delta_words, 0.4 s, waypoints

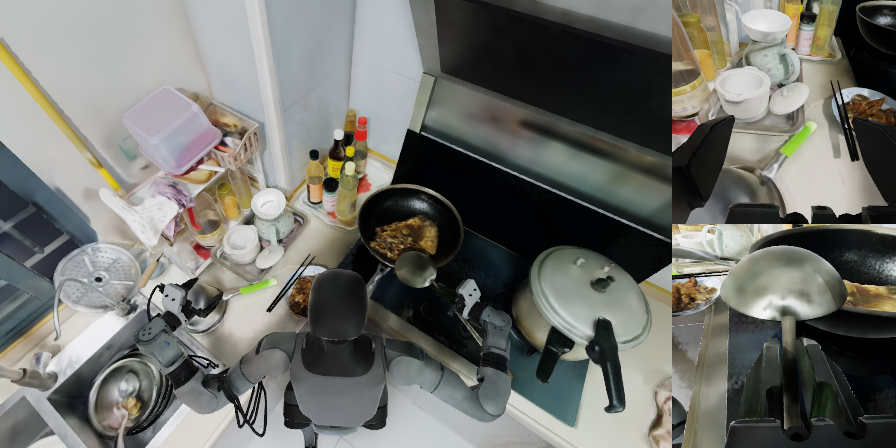R 308 851 371, -68 28 68, 71 1 70, 10. L -314 813 346, 49 26 83, 87 -6 -49, 82. Camera 999, 2 83 56, 100 -3 0

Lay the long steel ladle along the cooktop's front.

R right 1 up 26 near 11 tipaway 0 close 10 L right 0
